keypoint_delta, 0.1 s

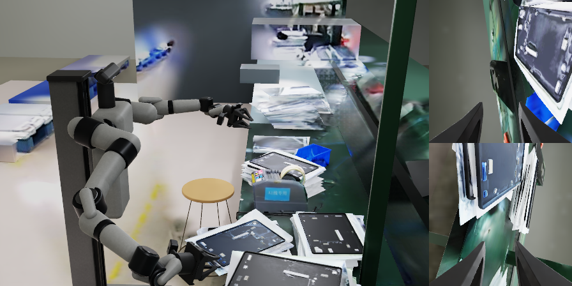R -1 794 1189, 77 33 54, 27 -94 19, 30. L 150 639 1993, 73 26 -63, -20 97 17, 35. Base. Camera 861, 0 34 94, 100 0 0

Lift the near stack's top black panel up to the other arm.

R500500500501496501499504500 L500500500499504500501495499 B504499500
